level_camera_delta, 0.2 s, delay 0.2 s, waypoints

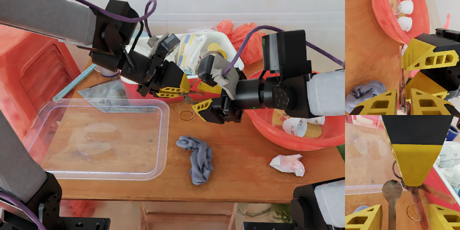R 50 360 427, -82 40 41, 27 -37 89, 40. L 15 346 442, 89 46 -9, 38 -82 -43, 9. Camera 499, -2 69 72, 100 2 0

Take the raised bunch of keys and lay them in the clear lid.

R499498502499500500521 L500502498502500502491
